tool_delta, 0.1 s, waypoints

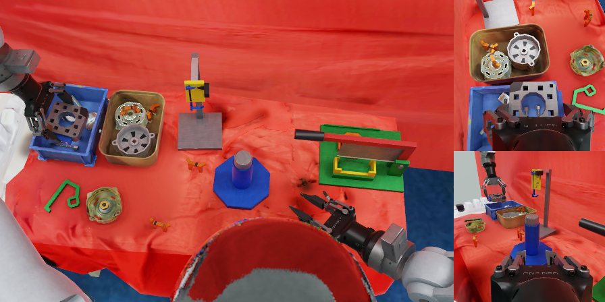R 150 981 391, -70 33 63, 67 0 75, 35. L -367 1003 591, 35 93 -8, -22 0 -98, 91. Camera 1107, 0 89 46, 100 0 0

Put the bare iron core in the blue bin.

R500499500500500500499 L491498501501499499459
